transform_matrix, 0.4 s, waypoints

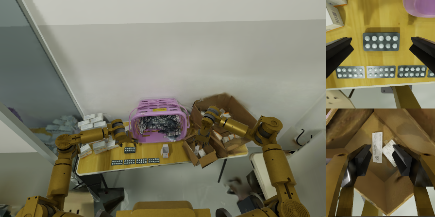R 523 -264 103, 17 -6 -98, -31 -95 1, 37. L 544 254 73, 15 0 -99, 3 -100 0, 89. Camera -84 -6 1234, 65 0 -76, -1 -100 -1
right matrix: 0.937 -0.308 0.166 0.523 -0.302 -0.951 -0.064 -0.264 0.178 0.009 -0.984 0.103; gripper: 0.037
left matrix: 0.987 0.033 0.155 0.544 0.034 -0.999 0.001 0.254 0.155 0.005 -0.988 0.073; gripper: 0.089

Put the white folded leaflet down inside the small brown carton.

right matrix: 0.938 -0.305 0.167 0.523 -0.300 -0.952 -0.057 -0.263 0.177 0.004 -0.984 0.130; gripper: 0.038
left matrix: 0.987 0.034 0.155 0.544 0.034 -0.999 0.001 0.254 0.155 0.004 -0.988 0.073; gripper: 0.091
